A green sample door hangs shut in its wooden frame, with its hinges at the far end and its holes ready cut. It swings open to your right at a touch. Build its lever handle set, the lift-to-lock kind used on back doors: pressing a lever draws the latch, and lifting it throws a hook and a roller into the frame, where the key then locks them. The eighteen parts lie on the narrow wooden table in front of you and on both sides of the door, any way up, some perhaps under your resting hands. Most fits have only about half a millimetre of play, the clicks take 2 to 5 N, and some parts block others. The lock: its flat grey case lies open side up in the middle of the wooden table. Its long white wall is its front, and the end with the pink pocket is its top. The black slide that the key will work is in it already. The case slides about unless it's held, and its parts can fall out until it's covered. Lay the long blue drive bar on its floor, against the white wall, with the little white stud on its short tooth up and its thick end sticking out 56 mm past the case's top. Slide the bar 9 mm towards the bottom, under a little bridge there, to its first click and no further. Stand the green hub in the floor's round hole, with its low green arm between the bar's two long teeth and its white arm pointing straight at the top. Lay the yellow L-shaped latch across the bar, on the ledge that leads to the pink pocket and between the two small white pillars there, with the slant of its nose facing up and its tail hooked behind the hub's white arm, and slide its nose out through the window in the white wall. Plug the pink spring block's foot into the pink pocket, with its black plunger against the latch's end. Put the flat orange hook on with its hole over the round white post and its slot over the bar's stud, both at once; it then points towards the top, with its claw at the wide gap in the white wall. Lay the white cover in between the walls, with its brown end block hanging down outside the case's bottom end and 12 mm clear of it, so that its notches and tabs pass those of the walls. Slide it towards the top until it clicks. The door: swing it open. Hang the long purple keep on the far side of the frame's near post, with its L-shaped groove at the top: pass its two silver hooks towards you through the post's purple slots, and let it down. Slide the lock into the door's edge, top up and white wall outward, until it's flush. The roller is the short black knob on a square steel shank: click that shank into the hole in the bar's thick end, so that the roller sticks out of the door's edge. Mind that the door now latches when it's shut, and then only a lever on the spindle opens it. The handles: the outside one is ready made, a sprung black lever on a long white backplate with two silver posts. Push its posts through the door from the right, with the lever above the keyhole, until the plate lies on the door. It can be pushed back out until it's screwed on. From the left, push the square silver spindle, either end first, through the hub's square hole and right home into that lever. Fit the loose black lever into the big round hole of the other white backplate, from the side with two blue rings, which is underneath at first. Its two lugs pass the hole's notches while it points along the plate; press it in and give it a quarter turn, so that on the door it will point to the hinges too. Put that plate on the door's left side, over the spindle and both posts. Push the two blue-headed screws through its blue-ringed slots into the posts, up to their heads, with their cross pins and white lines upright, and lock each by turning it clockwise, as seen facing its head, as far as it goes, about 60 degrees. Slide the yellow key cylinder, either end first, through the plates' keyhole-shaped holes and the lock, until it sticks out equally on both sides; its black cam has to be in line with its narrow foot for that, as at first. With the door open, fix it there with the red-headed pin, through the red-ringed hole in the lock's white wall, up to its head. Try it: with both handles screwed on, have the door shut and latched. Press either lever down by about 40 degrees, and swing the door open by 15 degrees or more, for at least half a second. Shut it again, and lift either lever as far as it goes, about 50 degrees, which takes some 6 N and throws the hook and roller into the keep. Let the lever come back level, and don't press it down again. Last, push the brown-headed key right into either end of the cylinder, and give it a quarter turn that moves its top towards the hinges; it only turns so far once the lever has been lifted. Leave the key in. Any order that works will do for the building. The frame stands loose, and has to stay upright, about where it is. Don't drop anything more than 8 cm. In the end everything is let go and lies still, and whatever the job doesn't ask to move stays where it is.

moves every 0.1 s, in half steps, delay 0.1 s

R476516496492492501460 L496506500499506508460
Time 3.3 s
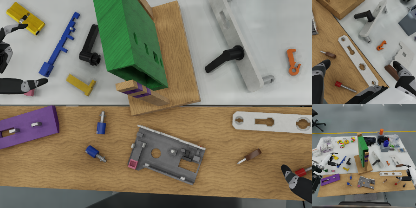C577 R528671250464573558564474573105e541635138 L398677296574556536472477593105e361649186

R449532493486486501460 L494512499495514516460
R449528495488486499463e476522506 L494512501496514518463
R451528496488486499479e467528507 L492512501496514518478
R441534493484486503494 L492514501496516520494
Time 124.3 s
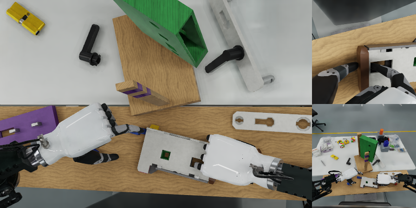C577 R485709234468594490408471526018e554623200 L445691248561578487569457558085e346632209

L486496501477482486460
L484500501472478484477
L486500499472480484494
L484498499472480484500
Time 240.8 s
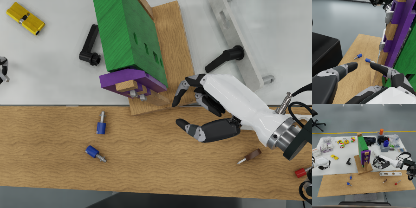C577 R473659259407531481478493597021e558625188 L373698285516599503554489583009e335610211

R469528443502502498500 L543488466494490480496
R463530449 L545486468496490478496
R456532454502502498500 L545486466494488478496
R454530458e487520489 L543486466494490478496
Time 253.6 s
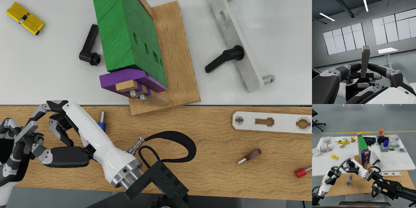C577 R419636254405468496489521597009e527644199 L412641252576442530482525595009e365640150

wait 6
R500500500500500500524
R500500500500500500524
R500500500500500500512
R500500500500500500505 L504500500
hold
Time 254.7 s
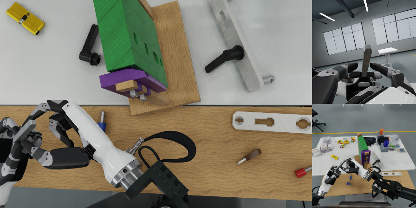C577 R419636254405468496489521597021e528644199 L412641252575442530481525595009e365640150

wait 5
R502500500
R506502501
R512504501
R518504502
R542512498
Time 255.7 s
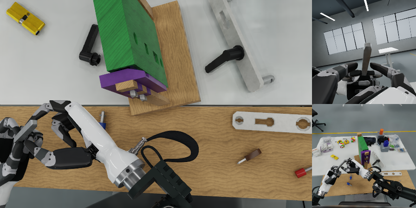C577 R421637254405469496489521597021e530644198 L412641252575442530481525595009e365640150

R564518494
R550518499e543484488
R540510478500502498530e541486484 L505508512501502510496e486504517
R540498454502502500530 L508514525502504520496e478508528
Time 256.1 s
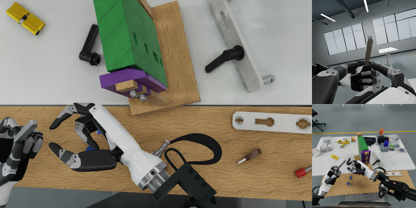C577 R430639251405468496489521597035e538642194 L412642253577444530481525595009e364640151

R547502443498502500515 L511514531504504522496
R531506467498502498505 L504506520503500514496
R541514482494502503500 L504508520503500514496
R556516479489500511500 L506512526502502520496
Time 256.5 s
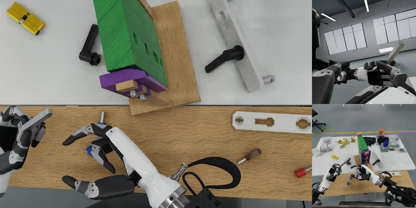C577 R437639243406466496489522597046e545639187 L415645258584454527480520596009e361642156

R568524476487502511500 L507514532502502522496
R569532490485502511500 L509512531504504522496
R569536506481502514500 L509514533504504524496
R570540514481504514500 L507514533504502524496
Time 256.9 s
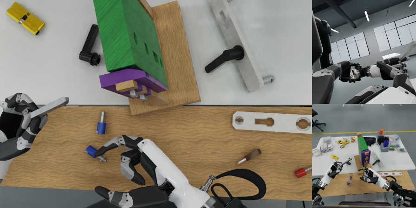C577 R451644241410456501485531594046e551636180 L417648264592468524480516597009e359644162

R541526506489502507500 L504506520503500512496
R539526510487504509500 L506508524501502514496
R554530517482504518500 L509516533502502524496
R550534518483504512500 L509510529504502522496
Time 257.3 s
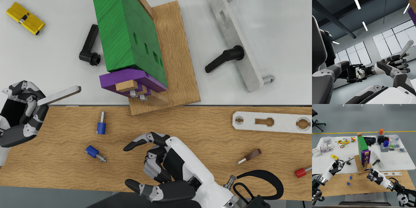C577 R461649243416447508483540590046e553635177 L419651270596481523479511597009e358645168

R546534518479508512500 L511514533502504524496
R548536522474512518500e493510472 L514520543503504530496
R546540520472514519500e489512469 L516518549505504534496
R538540517470514519500 L518520549505504534496
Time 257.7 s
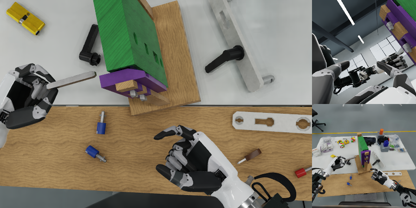C577 R471656247424440524484554583046e553635173 L422655278598501520480506598009e357646177

R534534517470516519500 L531510535504504522496
R530532519471516517500 L542502524503502510496
R524530516471516517500 L527498512
R522528518471518517500 L508496503
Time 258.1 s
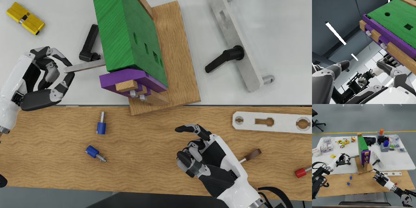C577 R477663252436438546485569571046e552637170 L429657283598512518482501598009e358648184

R518528516469518517500
R516526517471518515500
R513524515471518515500
R514522517471518517500
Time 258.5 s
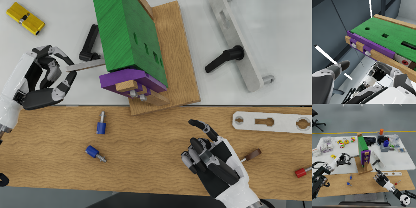C577 R481669255451445567485581556046e551638168 L429657283598512518481502598009e358648185

R512522517471518517500
R512524517471518515500
R511524515471518515500
R511522515471518515500
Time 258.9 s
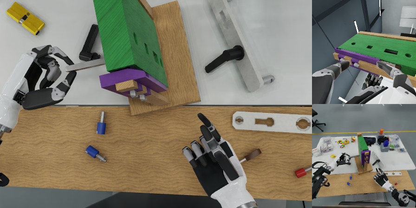C577 R485675259467457584482590540047e549640166 L429657283598512518481501598009e358648185

R512522517471518515500
R512522517471518517500
R512522517471518517500
R512522517471518515500
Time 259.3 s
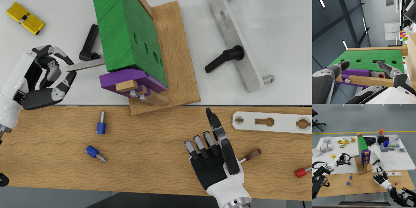C577 R488681262483474595476595522047e546642166 L429657283598512518481501598009e358648185

R512520519473518514500
R510518521473518516500
R510520521471518517500
R510518519473516514500
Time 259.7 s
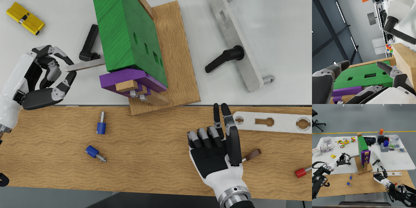C577 R492686266499495600467594504047e542644168 L429657283598512518481501598009e358648185

R510518521473516514500
R510520521471518515500
R510522521473518514500
R508522521473518514500
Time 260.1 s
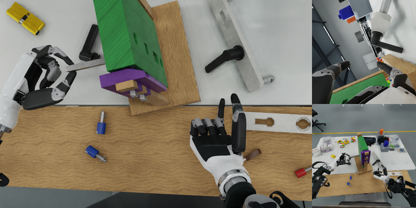C577 R495691269512517598456589490047e538647173 L429657283598512518481501598009e358648185

R510522523471518515500
R508520523473516516500e542466583
R510522525473516514500e585420621
R557510549476522502500
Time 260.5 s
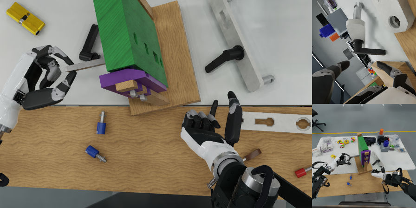C577 R493699269519544588441577474047e539644184 L429657283598512518481501598009e358648185

R552496562490514499500
R524500548500504500500
R511510527498502500500
R504510520e503478532
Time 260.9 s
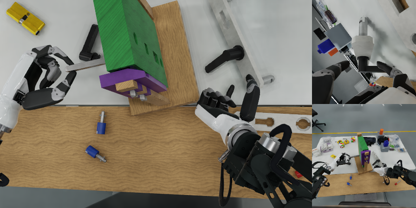C577 R501701278525548584440576474047e544636197 L429657283598512518481501598009e358648185

R502506518498502502500e507472533
R514494527
R510498519
R505506510
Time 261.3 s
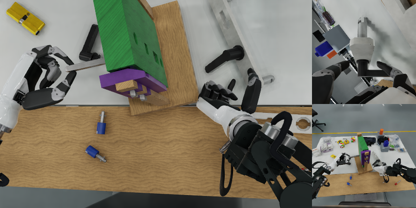C577 R501702281525549583439575474047e545633201 L429657283598512518481501598009e358648185

R501506510498500500500e502484518
R501506510e502482522
R508494517
R507496507
